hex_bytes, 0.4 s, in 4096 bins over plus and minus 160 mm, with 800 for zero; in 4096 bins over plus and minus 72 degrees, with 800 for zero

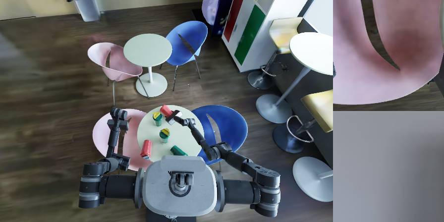R 25 1419 843, -39 65 65, -74 20 -64, 74. L -366 1292 612, -3 100 -4, 100 3 -4, 80. Camera 1456, 0 85 53, 100 0 0

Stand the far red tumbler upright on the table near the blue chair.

91B7EC5437587F0768942800800800800800800000
